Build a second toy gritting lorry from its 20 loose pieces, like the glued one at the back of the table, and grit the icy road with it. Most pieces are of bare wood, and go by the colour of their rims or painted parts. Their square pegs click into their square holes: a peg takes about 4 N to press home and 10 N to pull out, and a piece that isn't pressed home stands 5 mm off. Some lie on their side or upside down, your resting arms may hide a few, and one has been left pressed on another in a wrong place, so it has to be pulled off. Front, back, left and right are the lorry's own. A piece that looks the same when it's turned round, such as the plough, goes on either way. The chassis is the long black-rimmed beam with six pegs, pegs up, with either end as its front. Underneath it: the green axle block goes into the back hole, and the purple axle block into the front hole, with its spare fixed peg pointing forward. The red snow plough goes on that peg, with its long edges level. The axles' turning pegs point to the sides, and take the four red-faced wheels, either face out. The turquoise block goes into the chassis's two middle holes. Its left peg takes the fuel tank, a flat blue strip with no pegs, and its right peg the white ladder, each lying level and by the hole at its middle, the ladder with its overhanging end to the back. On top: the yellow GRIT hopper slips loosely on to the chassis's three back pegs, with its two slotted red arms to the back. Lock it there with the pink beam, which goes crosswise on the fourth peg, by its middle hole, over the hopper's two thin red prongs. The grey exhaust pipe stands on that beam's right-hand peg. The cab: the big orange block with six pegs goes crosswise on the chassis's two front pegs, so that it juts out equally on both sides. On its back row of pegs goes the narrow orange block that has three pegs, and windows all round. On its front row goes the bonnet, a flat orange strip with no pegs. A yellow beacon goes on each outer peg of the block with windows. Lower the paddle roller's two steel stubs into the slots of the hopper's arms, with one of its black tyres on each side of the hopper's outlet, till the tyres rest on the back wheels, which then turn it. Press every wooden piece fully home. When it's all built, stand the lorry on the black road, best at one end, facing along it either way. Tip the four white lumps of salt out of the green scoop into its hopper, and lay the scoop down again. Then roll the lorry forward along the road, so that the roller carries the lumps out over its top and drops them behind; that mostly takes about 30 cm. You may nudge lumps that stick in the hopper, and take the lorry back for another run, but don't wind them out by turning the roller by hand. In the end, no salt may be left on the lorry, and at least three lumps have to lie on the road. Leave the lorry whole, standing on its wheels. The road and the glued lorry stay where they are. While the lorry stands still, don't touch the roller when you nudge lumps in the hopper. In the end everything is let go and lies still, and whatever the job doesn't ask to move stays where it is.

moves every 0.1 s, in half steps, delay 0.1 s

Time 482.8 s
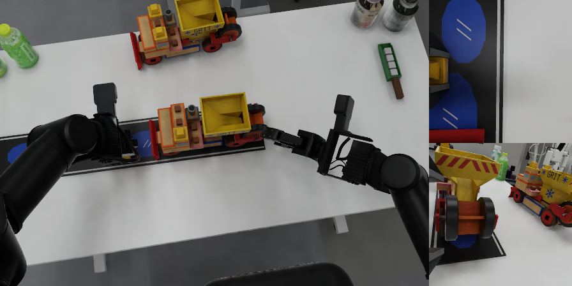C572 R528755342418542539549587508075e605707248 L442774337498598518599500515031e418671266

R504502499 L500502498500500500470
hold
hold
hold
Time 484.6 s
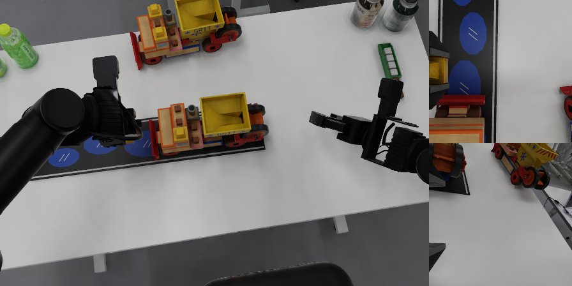C572 R562757355441561554578561517066e618698249 L449745340497598518599500515031e413661267

R557502522507502481500 L547470524
R570500530510504477500 L558466530
R545498522509504485500 L534472526
R545500520508502487493 L534474526
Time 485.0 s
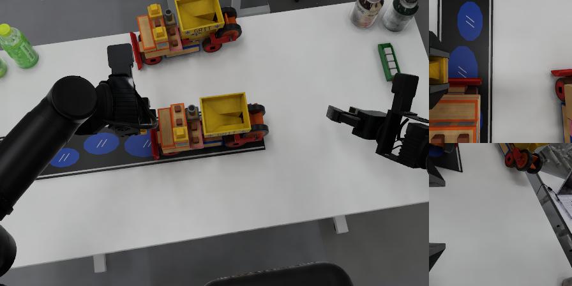C572 R573757359451565558585549518066e621696249 L458741344498598517599500514031e418661271

R559502522509502481493 L544476529
R570502528510504477495 L559472534
R541500519506504487500 L539478525
R544502517506504487495 L537480524
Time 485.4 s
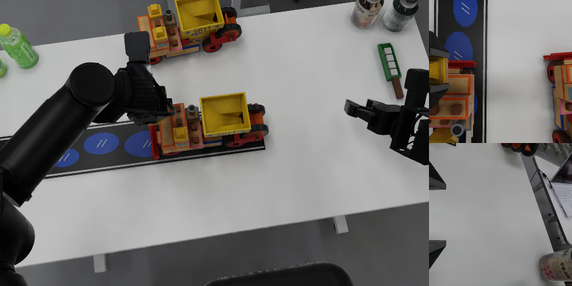C572 R585758363460567563591538518059e623693250 L466737348498598517599500514031e425660275

R559502524509502481495 L544480529
R570502528510504477500 L559476534
R543500519506502487500 L539482525
R542506517506502487487 L520500513e529508511
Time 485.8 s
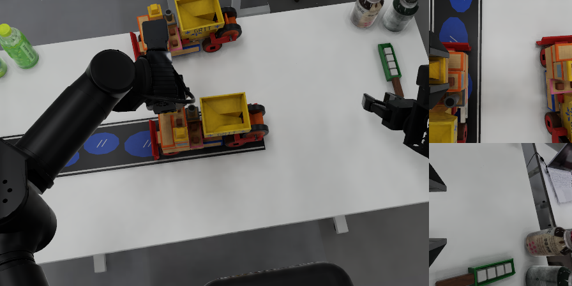C572 R595758367469567567595526518055e625692251 L474735353498598517599500514031e431660279

R557512524509502481487 L509516510
R561512524509504481491 L513524506498500500490
R542508517506502487500 L510514504
R532512515506502491485 L504506503
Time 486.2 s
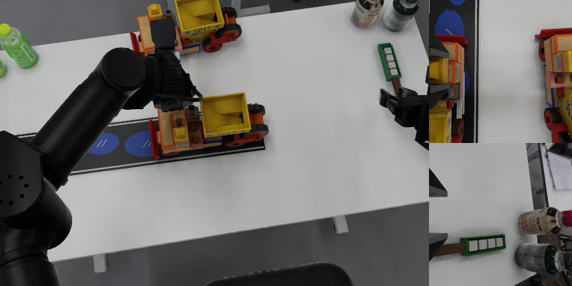C572 R607760371479566572598512517043e625691252 L477738354497599517599500514031e436661280

R530516515506502491485
R524518512504502490489 L502500502
R517516509503500494500
R513512508503500496500
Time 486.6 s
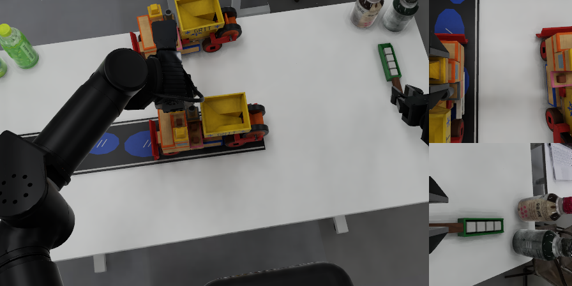C572 R613763374484565574599506516029e624691253 L477739354497599517599500514031e437662280

R511510506501500496500 L499498504
R507508507503500496500
R507506507503500496500e489510502 L500500502
R505510505503500496500
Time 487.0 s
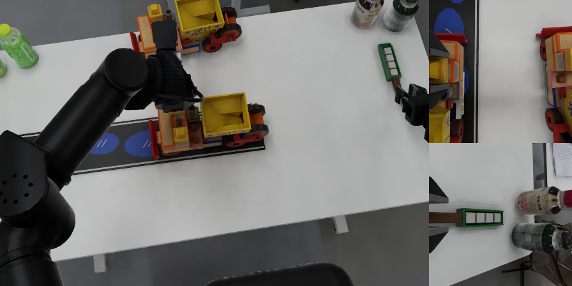C572 R616764375487565575599502516028e623692254 L477739354497599517599500514031e437662280

R509506508
R505504505
hold
R494500501
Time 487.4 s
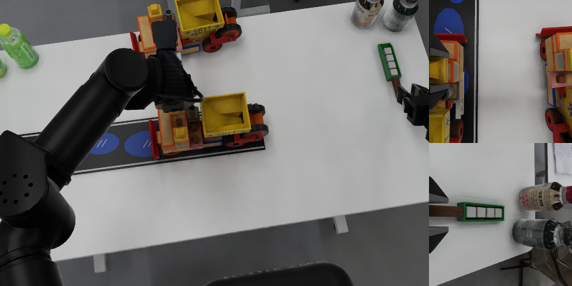C572 R618765376488564576599500515028e621693255 L477739354497598517599500514031e437662280

R494502501
R496502501
hold
hold
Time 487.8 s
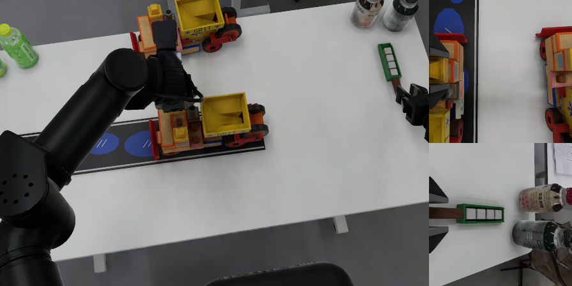C572 R617766376488564576599501515028e621693255 L477739354497598517599500514031e437662280

hold
L502502502
L502504502502500500490
L500504500
L500506498
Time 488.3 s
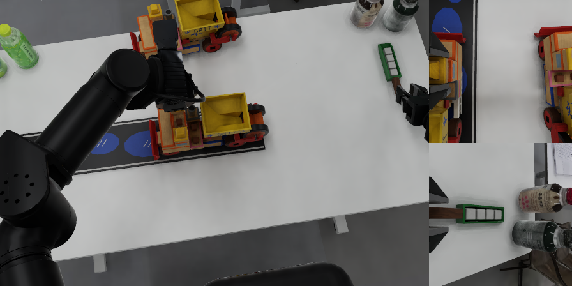C572 R617766376488564576599501515028e621693255 L477739355497598518599500514031e437662281

L498506498
L498506498
L498506498
L498508498
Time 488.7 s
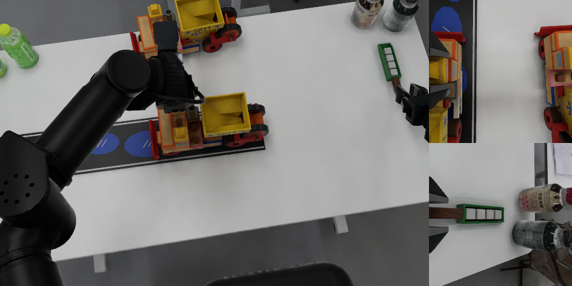C572 R617766376488564576599501515028e621693255 L477740355497598518599500514031e437662280

L498508498
L500508498
L500506498
L500504498
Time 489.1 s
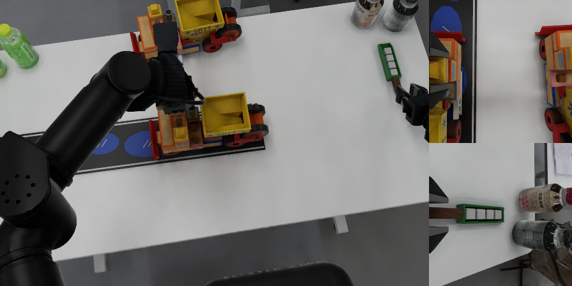C572 R617766376488564576599501515028e621693255 L477741355497598518599500514031e437662280

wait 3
L500508498
L500512500
L498516498
L497518493
